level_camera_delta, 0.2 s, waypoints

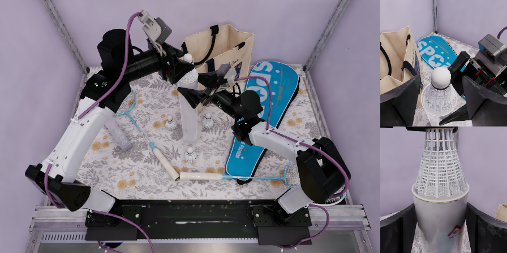R -17 591 518, -80 -37 46, 50 1 87, 64. L -22 489 512, 86 5 51, 52 -1 -86, 58. Camera 961, -1 86 51, 100 2 0

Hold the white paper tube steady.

R500500500500500500492 L498497499501500500501
